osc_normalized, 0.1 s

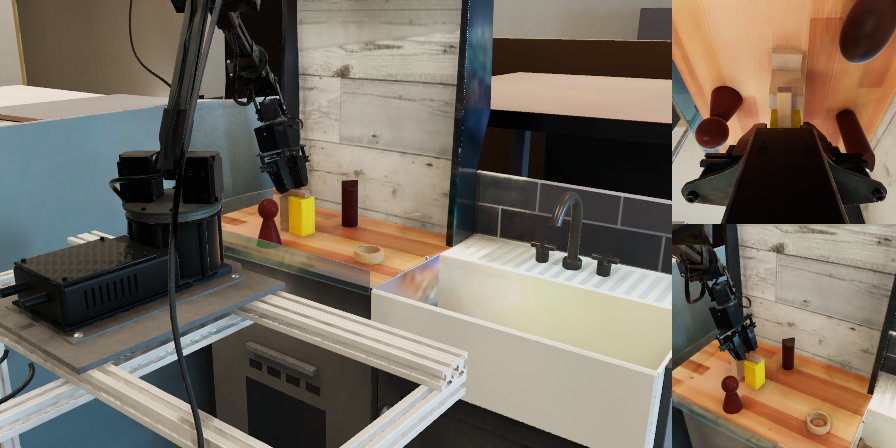R 340 171 78, 0 -34 -94, 100 1 0, 29. Camera -396 -559 329, 72 63 -29, 65 -76 0

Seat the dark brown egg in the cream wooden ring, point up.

[-0.008, 0.012, 0.065, 0.005, 0.006, -0.007, -0.05]
